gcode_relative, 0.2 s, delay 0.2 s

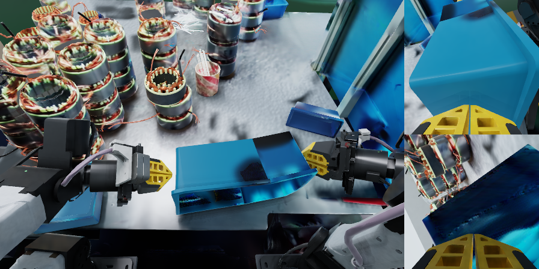R 190 -224 163, 46 79 -41, -48 -16 -86, 0. L 152 60 156, 15 -95 -28, -96 -7 -26, 0. Camera -81 -1 569, 63 -2 -77, -2 -100 1

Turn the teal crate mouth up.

T1 G91 G1 X2.9 Y-0.9 Z-0.1 A2.6 B5.4 C-1.7 S0.0
T2 G91 G1 X0.6 Y-1.0 Z-0.5 A0.3 B7.6 C2.9 S0.3
